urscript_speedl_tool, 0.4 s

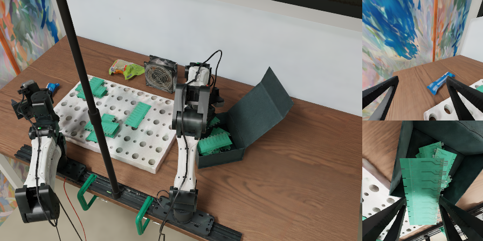R 84 928 820, 11 99 -5, 57 -10 -81, 59. L -574 843 869, -71 6 70, 70 6 71, 91. Camera 1050, 1 75 67, 100 -1 0

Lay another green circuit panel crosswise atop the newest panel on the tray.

speedl(in_tool([-0.038, -0.079, -0.005, 0.10, -0.02, -0.71]), a=5) # right
rq_move(120) # right
speedl(in_tool([0.000, 0.000, 0.000, 0.00, 0.00, 0.00]), a=5) # left
rq_move(0) # left
